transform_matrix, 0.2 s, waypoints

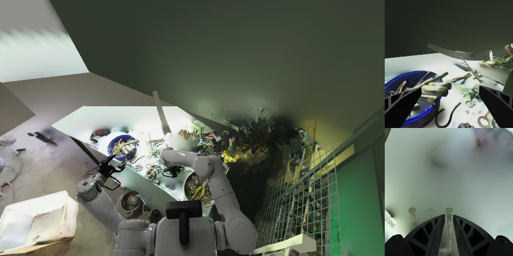R 440 78 15, 2 -10 -99, -17 98 -11, 12. L 463 426 212, 90 -33 -27, -34 -94 1, 90. Camera -84 -28 1147, 64 -2 -77, -4 -100 -1
right matrix: -0.985 -0.172 0.025 0.440 -0.174 0.979 -0.105 0.078 -0.006 -0.108 -0.994 0.015; gripper: 0.012
left matrix: 0.262 -0.342 0.902 0.463 -0.082 -0.940 -0.332 0.426 0.962 0.013 -0.274 0.212; gripper: 0.090

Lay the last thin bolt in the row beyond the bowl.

right matrix: -0.984 -0.179 0.026 0.440 -0.181 0.978 -0.103 0.078 -0.007 -0.106 -0.994 0.035
